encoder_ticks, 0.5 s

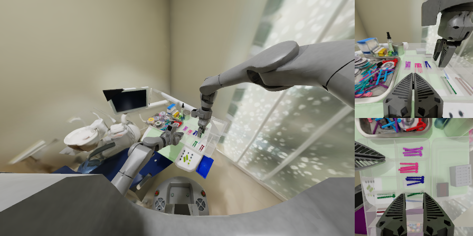R joints 17 -12 -137 -62 94 -55 24, 329 -155 23, 3 -2 -100, 79 -61 4, 61. L joints 92 14 17 -116 -3 41 -18, 323 -8 34, 72 -52 -47, -58 -81 1, 2. Base. Camera -222 25 586, 81 1 -59, 1 -100 0
2243,1913,494,1342,3117,1421,2324,61,3098,2202,2245,730,2017,2513,1848,2,0,0,2048

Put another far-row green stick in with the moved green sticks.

2238,1915,494,1346,3117,1425,2322,55,3098,2202,2245,730,2017,2513,1848,0,0,0,2048
